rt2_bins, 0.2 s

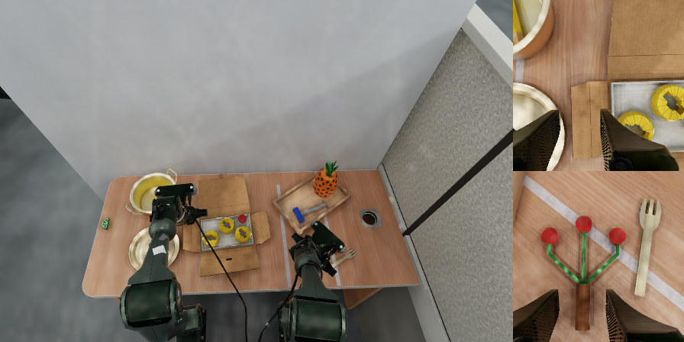R 196 -246 41, 29 -33 -90, -76 -65 0, 37. L 294 184 124, 32 3 -95, 10 -100 0, 34. Camera -122 -37 1001, 56 -2 -83, -3 -100 0

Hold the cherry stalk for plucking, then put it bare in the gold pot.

0 128 128 123 128 128 128 162 128 128 128 128 128 128 168
